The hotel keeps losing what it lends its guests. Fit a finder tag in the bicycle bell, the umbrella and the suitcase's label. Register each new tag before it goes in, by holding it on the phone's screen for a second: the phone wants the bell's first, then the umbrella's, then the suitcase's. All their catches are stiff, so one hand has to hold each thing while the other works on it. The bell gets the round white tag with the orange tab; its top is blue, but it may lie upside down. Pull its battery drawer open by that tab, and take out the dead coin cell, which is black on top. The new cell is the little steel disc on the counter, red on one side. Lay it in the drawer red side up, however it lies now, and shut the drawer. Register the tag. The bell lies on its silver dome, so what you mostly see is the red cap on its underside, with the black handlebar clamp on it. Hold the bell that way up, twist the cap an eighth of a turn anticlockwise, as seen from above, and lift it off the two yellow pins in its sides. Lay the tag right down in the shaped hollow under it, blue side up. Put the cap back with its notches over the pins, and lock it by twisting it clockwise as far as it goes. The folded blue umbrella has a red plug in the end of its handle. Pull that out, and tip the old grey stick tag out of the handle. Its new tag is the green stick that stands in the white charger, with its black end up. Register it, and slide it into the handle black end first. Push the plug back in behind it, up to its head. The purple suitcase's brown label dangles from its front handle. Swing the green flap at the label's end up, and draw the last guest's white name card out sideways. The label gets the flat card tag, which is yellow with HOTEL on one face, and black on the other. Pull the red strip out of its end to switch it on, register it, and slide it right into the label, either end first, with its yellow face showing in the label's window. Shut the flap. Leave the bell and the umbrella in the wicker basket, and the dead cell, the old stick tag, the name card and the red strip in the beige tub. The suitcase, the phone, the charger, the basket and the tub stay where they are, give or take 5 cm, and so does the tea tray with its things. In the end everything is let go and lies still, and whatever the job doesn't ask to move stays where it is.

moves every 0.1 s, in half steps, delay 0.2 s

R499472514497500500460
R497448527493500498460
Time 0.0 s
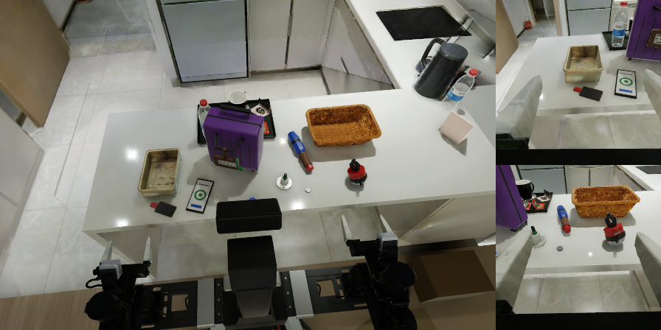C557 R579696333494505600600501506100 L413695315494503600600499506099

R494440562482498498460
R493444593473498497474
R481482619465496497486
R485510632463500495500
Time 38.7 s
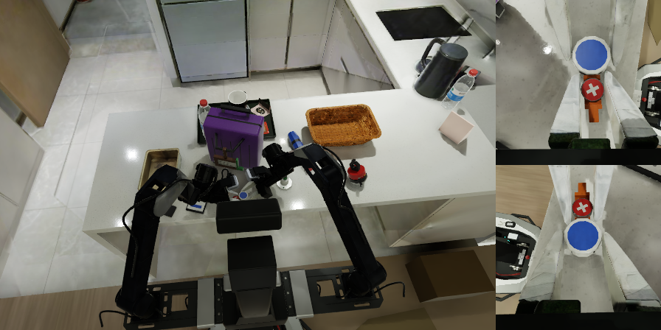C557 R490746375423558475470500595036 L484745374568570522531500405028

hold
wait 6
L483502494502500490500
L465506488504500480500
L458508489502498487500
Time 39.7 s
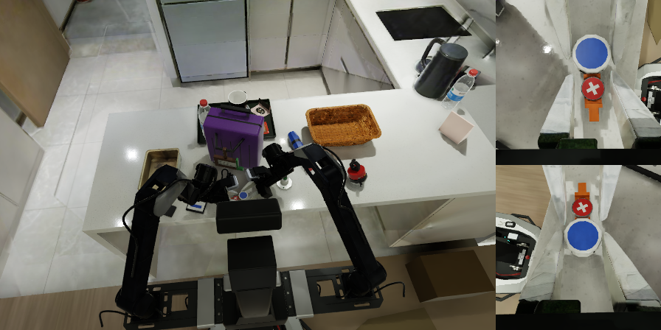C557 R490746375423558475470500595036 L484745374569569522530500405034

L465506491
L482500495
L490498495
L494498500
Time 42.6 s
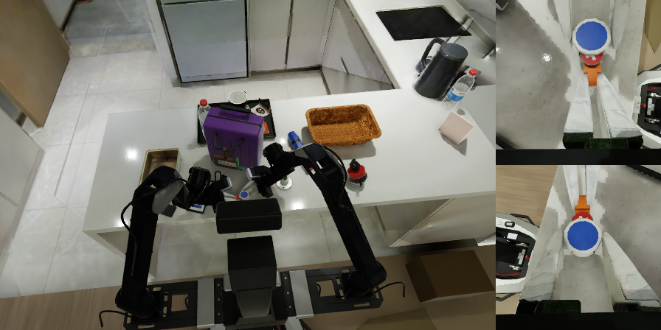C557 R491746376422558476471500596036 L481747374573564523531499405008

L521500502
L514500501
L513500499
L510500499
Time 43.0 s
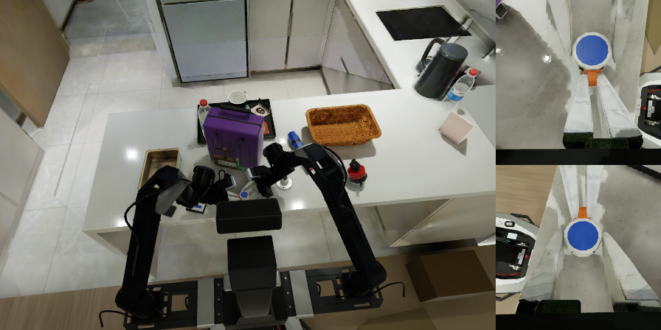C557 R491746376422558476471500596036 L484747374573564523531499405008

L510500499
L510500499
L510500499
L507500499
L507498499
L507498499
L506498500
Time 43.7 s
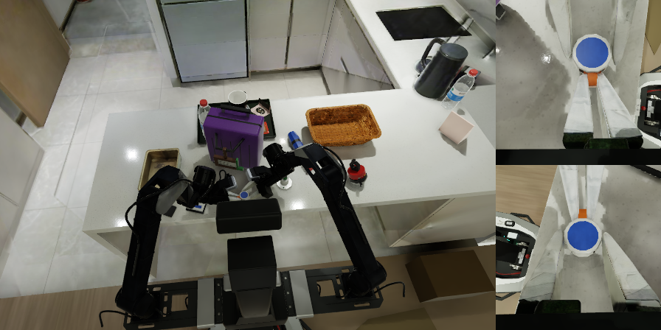C557 R491746376423559476471501596036 L485747374573565523531498405008

L506498500
L506498500
R499496499 L506496500
R499496499 L506496500
R497496500 L506498500
R497496500 L506498500
R499496499 L506496500
R497496500500500503522 L506496500
R497496500500500503522 L506496500
R499498499501500501518 L504498499
R508506503 L489504502
R510506505 L486504502
R508506503 L489504502
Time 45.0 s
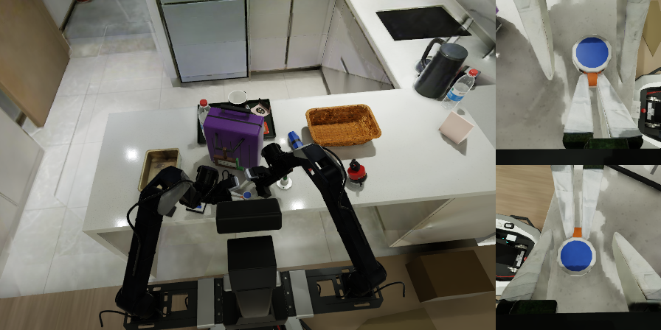C557 R489745375422557475469499595056 L488746374574563522529499404008

R507504505 L493504498
R504504502 L496502498
hold
R526482508 L480498502499492501493
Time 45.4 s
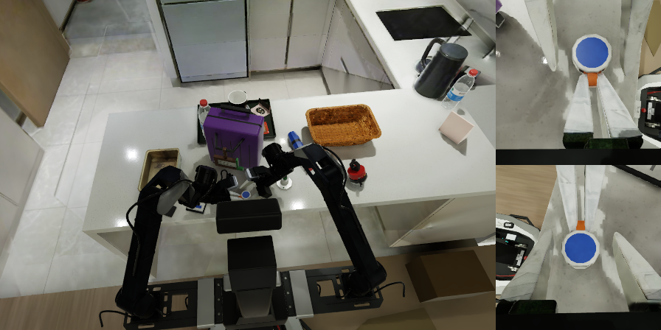C557 R489745376422558476470499595056 L486746374574564522530499405008

R549462518 L463496504499484501493
R583448541496522493500 L442492504499472501493
R603442555495540486500 L430488506500466503493
R619444560495550477500 L418488502498464504493
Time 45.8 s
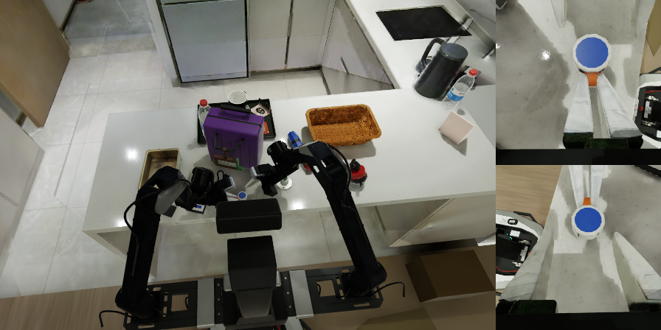C557 R496742377423559477472501596056 L481747374571565526537497407008

R622450560494554476500 L409490501497460506493
R619456565493560474500 L405490502497456506493
R620462572493566471500 L405488502497458506493
R616476578493572466500 L413490503497462506493
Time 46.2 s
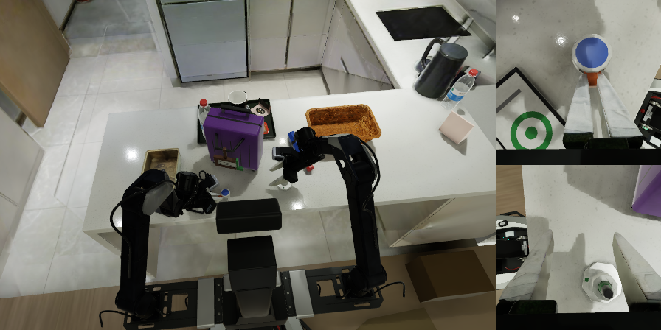C557 R519732390429571501509507599056 L465746375559568543561497421008

R613486583492578464500 L421488502498464504493
R592508587492582461500 L439492501500472503493
R576530587491584460500 L453494502500478503493
R545546570492568467500 L474506502499488501493
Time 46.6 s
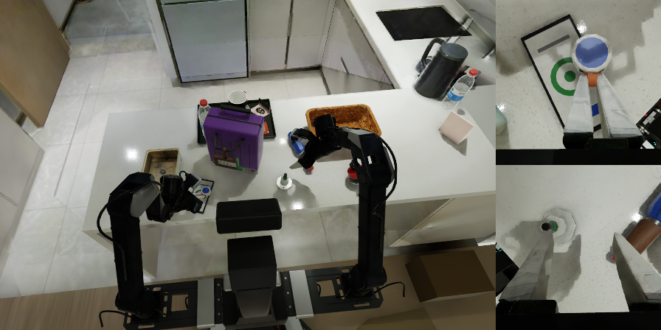C557 R544729406459587528563505577056 L448745376543572555580498440008

R520550558491552473500 L487514501
R502538538494534481500 L496516501
R494524529499520490500 L497516497
R494512514499510496500 L501510499
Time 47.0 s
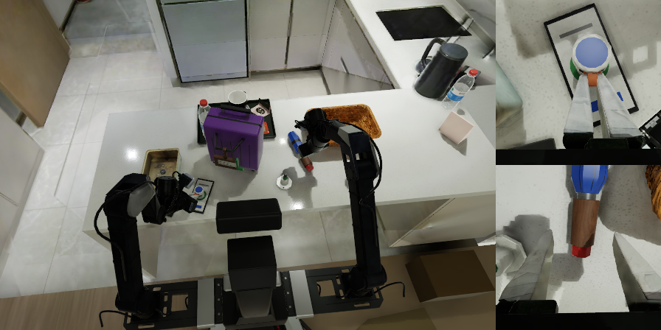C557 R555738419496594533592491538056 L443745376538572558585498447008

R494504511500506497500 L500506500
R494500505
R493498504
R494500500
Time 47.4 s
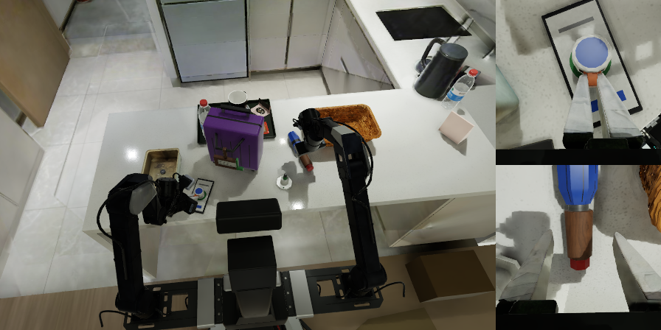C557 R555741422502595532595488530056 L443747376538572558585498447008

R494500500
R494500500
R494498500
R494500500
hold
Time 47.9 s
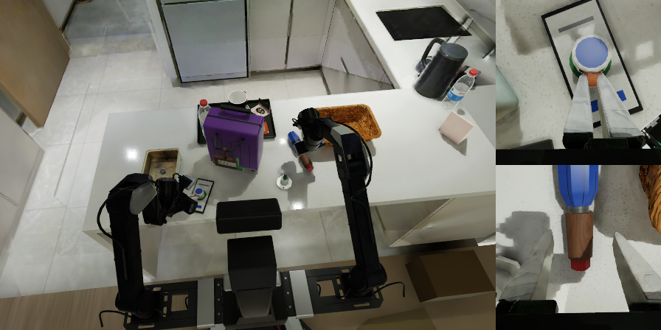C557 R555741422502595532595488530056 L443747376538572558585498447008

hold
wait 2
L501512501
L501524501500502503493
L501524499
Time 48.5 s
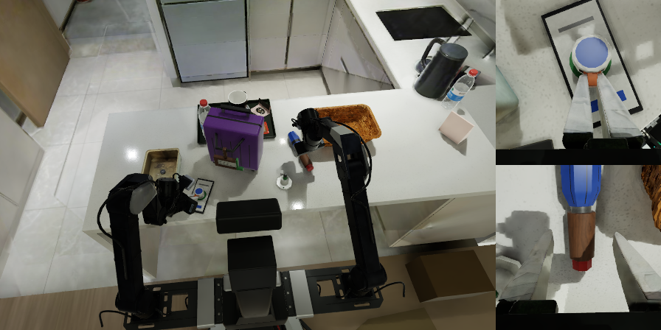C557 R554741422502595532595488530056 L443748376538572558585498447008

L501518499
L503506500
L501504499
L500504497
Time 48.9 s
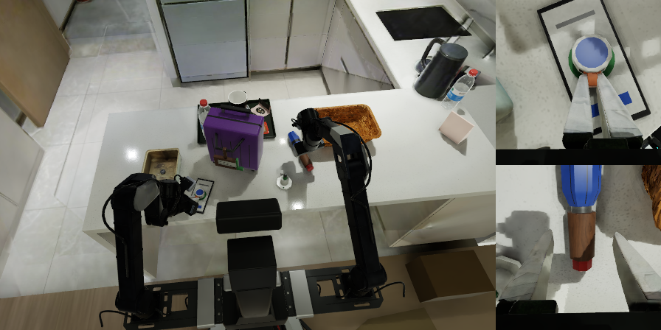C557 R554741422502595532595488530056 L443751377538572558584499446008

L500504497
L502504496
L502504496
L500504497
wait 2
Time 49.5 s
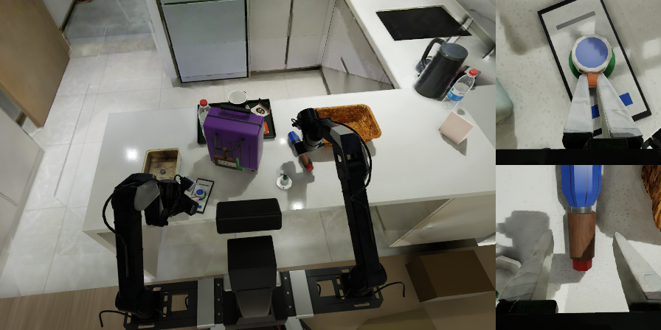C557 R554741422502595532595488530056 L443751377538572558584499446008

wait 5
L501504499
L501506499
L499506499
L500504497
L499504496
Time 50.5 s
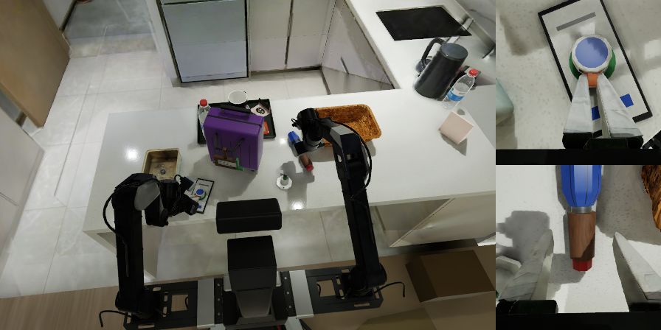C557 R554741422502595532595488530056 L443751377538572559584500446008

L499504496
L499504496
L500504497
L499504496
L499504496
L500504497
L499504499
L499504499
L500504497
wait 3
L504476499
L513450499500502500493
L551446500503514497493
L590446510510526496493
L631448516513536494493
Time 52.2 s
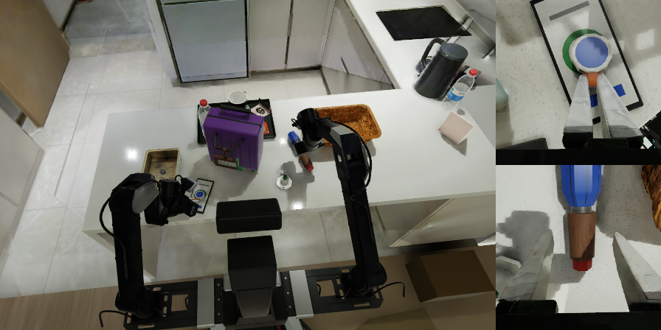C557 R554741422502595532595488530056 L444751373537576553583498445008

L655450516515542492493
L666454520513544491493
L668460518513542491493
L667466521512542489493
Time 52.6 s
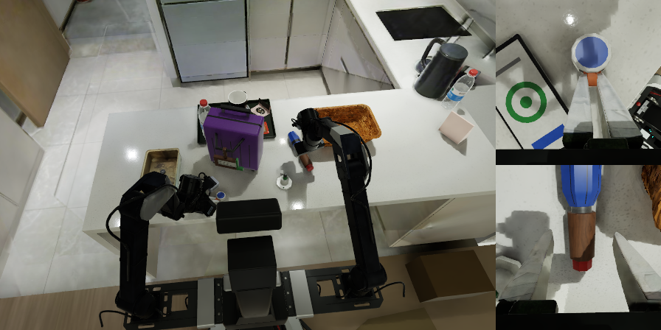C557 R554741422502595532595488530056 L467747372549576543568497427008

L669468520512542489493
L667472524512540489493
L670474524511542488493
L669480525511542485493
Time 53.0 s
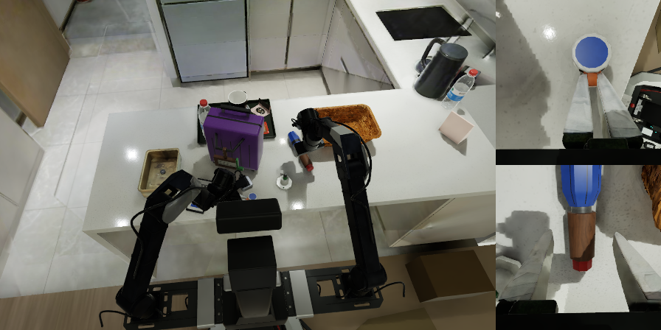C557 R554741422502595532595488530056 L497747372559576527545496411008

L666484528511540485493
L640488527511534485493
L620488526509530486493
L579490525511518488493
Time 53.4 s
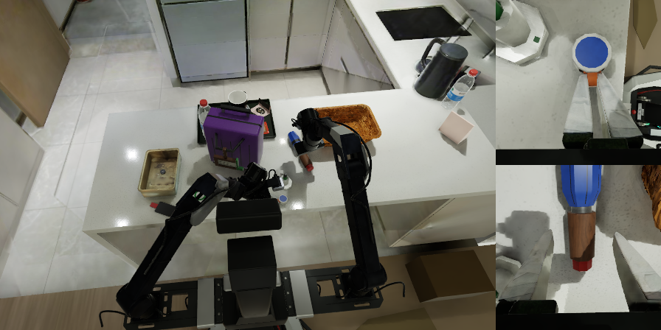C557 R554741422502595532595488530056 L524751373566574509519495402008

L547492522511508488493
L522494515508502490493
L511496509505500493493
L508494506504500496493
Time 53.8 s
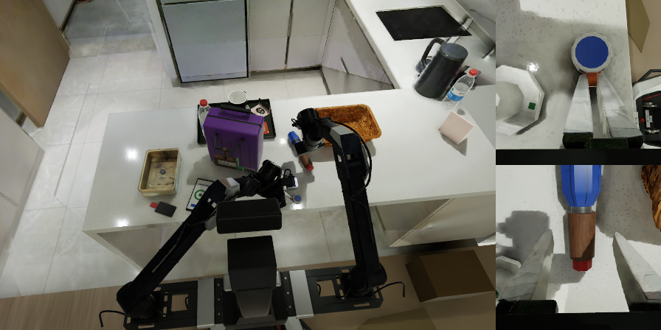C557 R554741422502595532595488530056 L536754375570571504508497400008

L507494505
L504492504
L504492504
L504494504
L504492504
L504494504
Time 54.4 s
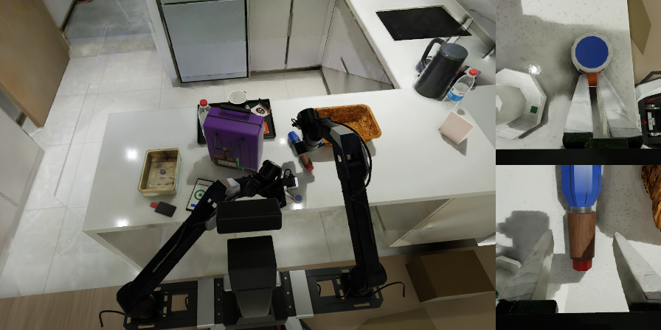C557 R554741422502595532595488530056 L537754376571570504508498400008

L504494504
L503494503
L503494503
L503494503
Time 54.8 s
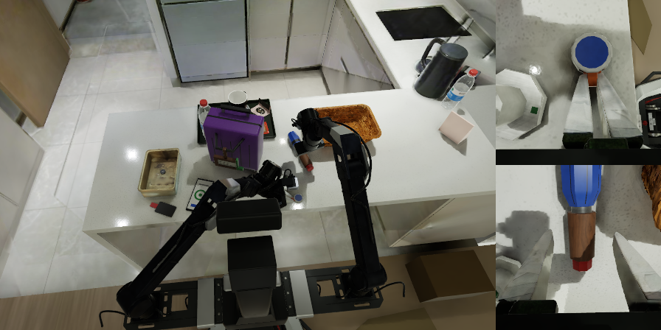C557 R554741422502595532595488530056 L537754376571570505508498400008

L503494503
L501494501
L501496501
L501494501
L501496501
L501496501
L501496501
L501496501
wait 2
L500498500500500500528
L500498500500500500528
L501498501500500500519
hold
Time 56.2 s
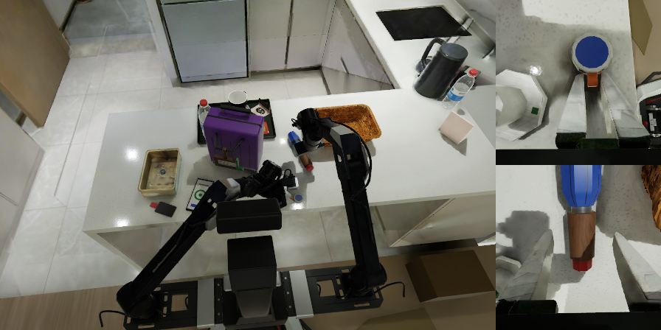C557 R554741422502595532595488530056 L537754376571570505508499400024

hold
hold
hold
hold
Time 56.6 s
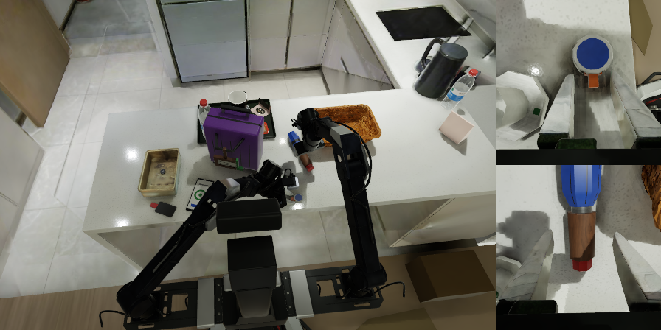C557 R554741422502595532595488530056 L537754376571570505508499400035

hold
L487470501
L473440503500498497500
L479420495508486479500
L490412492516472461500
L477442502517466447500
L462466518517464436500
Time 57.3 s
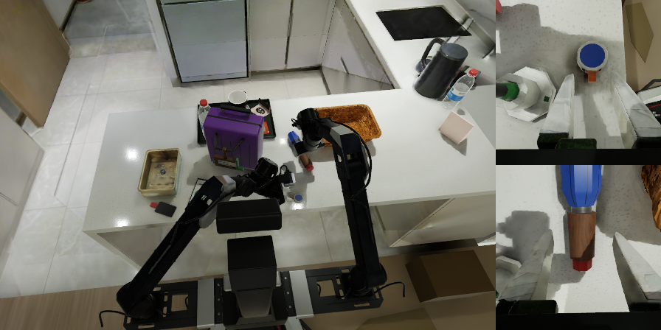C557 R554741422502595532595488530056 L535743376576563512515501401035

L444492548516468434500
L430502577517470433500
L435506575514478447500
L449514557512486465500
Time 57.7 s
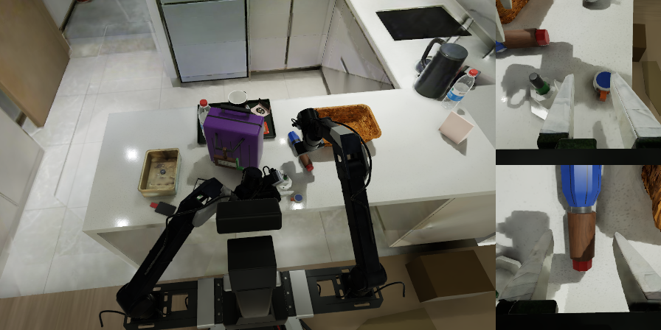C557 R554741422502595532595488530056 L532735381589531533534502406035

L473514530506494486500
L494502511502500493500
L501488504503502494500
L500490503
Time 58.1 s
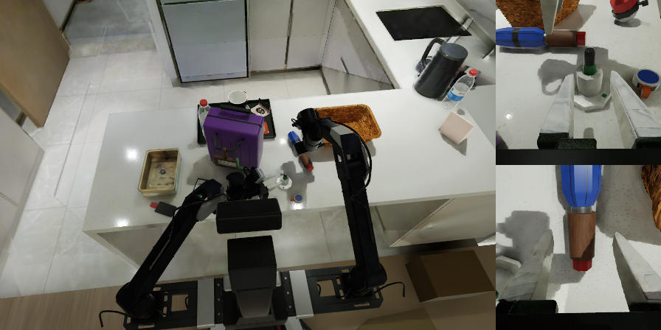C557 R554741422502595532595488530056 L523739391590512542542499409035

L499492501
L500492500
L499494501
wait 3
L524502511
L549506518
L553506517
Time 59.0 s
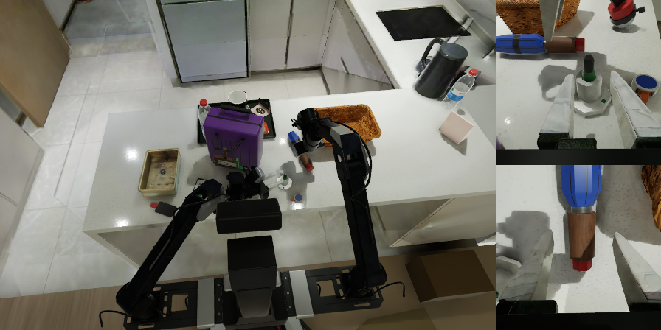C557 R554741422502595532595488530056 L524737391591509541542500409035

L546512509
L529510506
L518504505
L510504502
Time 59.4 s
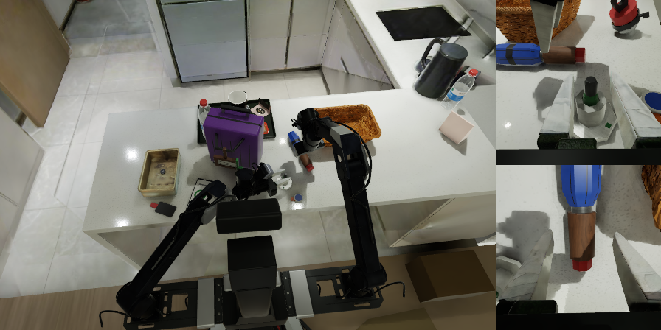C557 R554741422502595532595488530056 L532738395591508541541500409035

L506504497
L504506496
L504506496
L504506496
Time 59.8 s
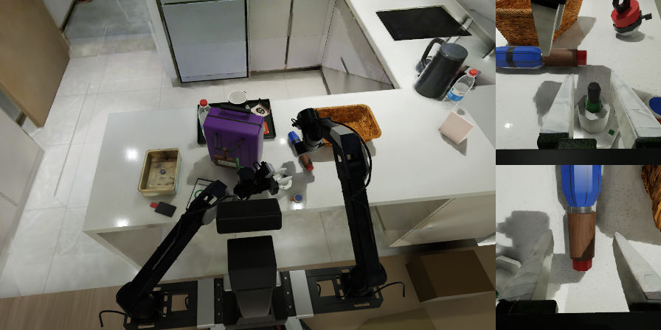C557 R554741422502595532595488530056 L533738396591508541541500409035

L504506496
L503504497
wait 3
L500500500500500500465
L500500500500500500465
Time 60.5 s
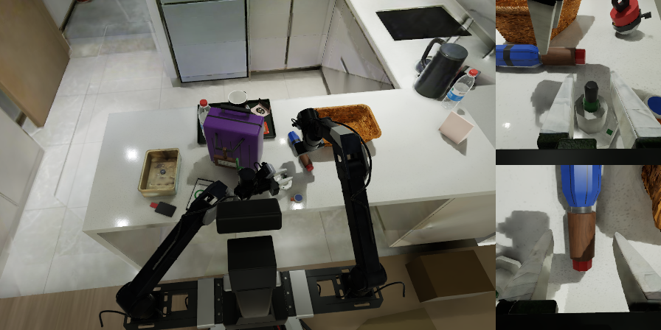C557 R554741422502595532595488530056 L533738395591508541541500409035

L500500500500500500481
L500500500500500500489
L500500500500500500489
L500500500500500500489
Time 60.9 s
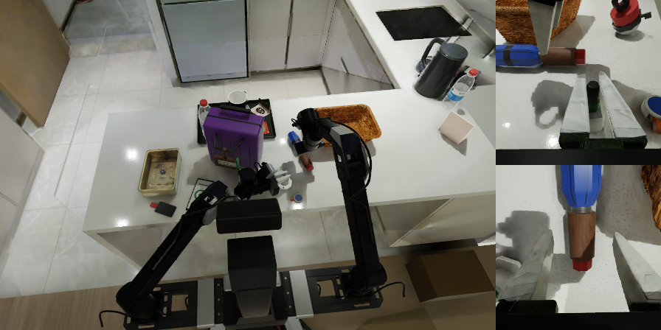C557 R554741422502595532595488530056 L533738395591508541541500409012

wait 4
L500476500
L499454499
L499436499
L500420500
L492428494497496500490
L479440486494494503490
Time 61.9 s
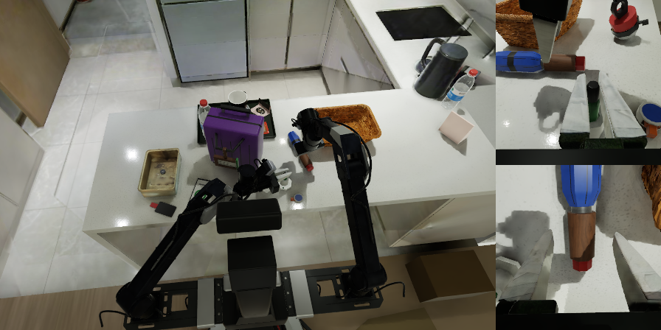C557 R554741422502595532595488530056 L533732395591509541541499409012

L442474463481486509490
L409500445471478513490
L382520429462472518490
L366526424455468522490
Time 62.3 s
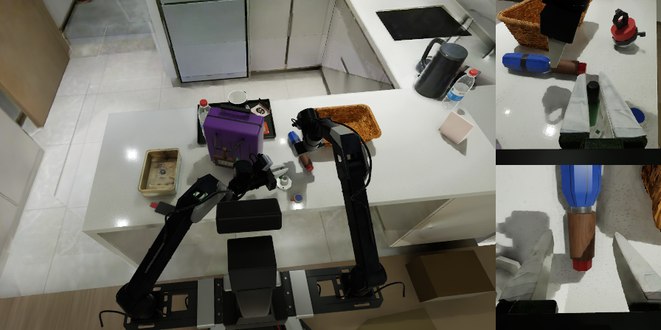C557 R554741422502595532595488530056 L526724391587517547549493413012

L359526428452466525490
L355524435449462524490
L351528449443458527490
L350528460440456530490
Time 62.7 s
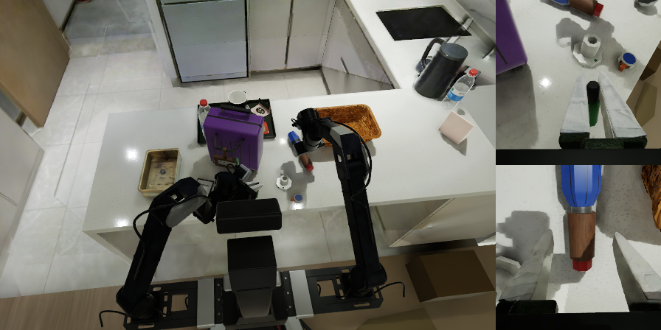C557 R554741422502595532595488530056 L501729378570545556569476432012

L348526487436450531490
L350528504430444533490
L359528544429442535490
L369532567426442535490
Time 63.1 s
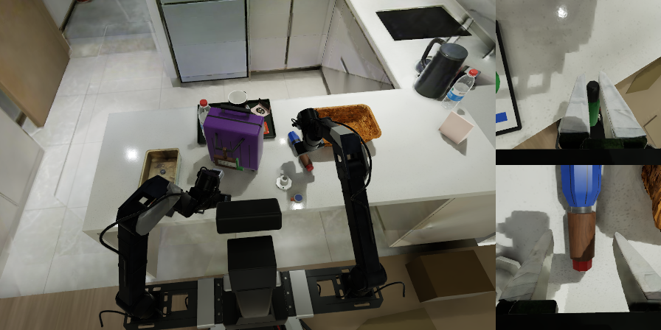C557 R554741422502595532595488530056 L472737370538582543592472473012

L394536585433446531490
L408532589438452529490
L437532571457466521490
L454534550471476516490
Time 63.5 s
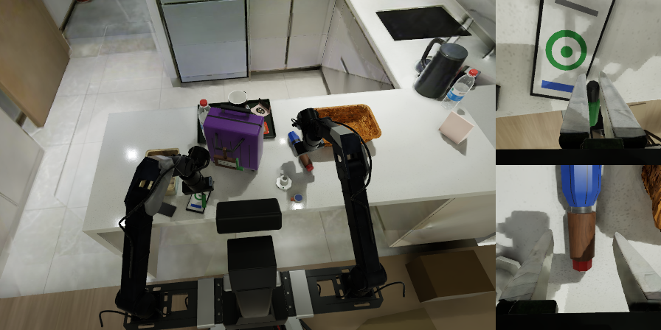C557 R554741422502595532595488530056 L451743379510599512598489513012

L470532530484484509490
L488524514496494501490
L497506503
L500496503
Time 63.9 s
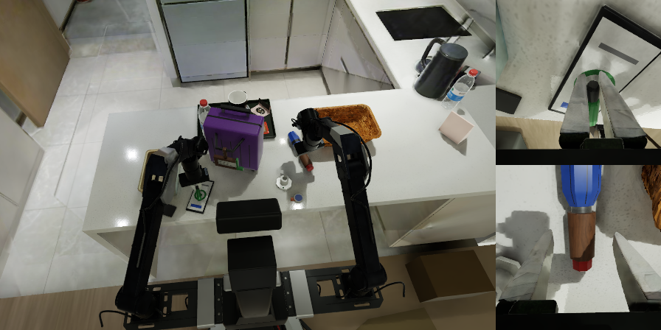C557 R554741422502595532595488530056 L444749386500600496596501528012

L500496503
L500496503
L500496503
L500496503
L499496501
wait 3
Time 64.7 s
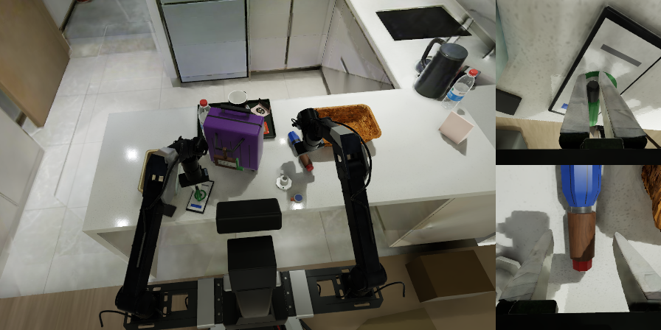C557 R554741422502595532595488530056 L444749387500600496596501528012

hold
hold
hold
hold
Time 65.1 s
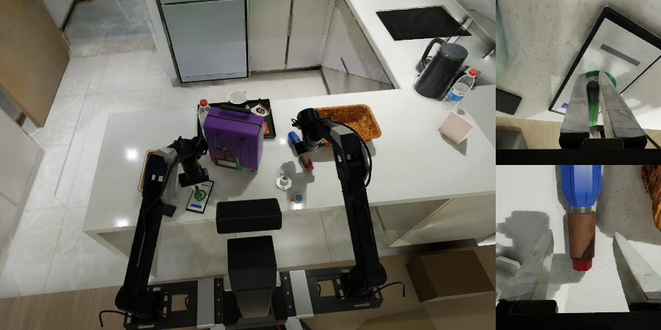C557 R554741422502595532595488530056 L444749387500600496596501528012

L503514500
L504526502499498499490
L504526499
L501524499
L500516497
L500508497
